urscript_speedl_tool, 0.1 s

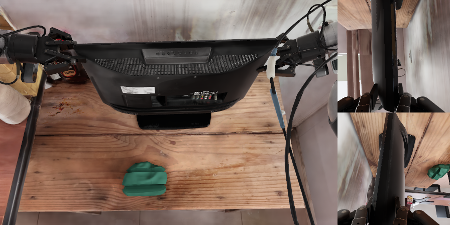R 281 678 456, -81 58 1, 3 5 -100, 38. L -239 596 435, 98 21 5, -4 -5 100, 37. Camera 975, 0 92 40, 100 0 0

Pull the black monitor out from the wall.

speedl(in_tool([-0.023, -0.002, -0.015, 0.00, 0.00, 0.00]), a=5) # right
rq_move(255) # right
speedl(in_tool([-0.032, 0.000, -0.007, 0.00, 0.00, 0.00]), a=5) # left
rq_move(254) # left
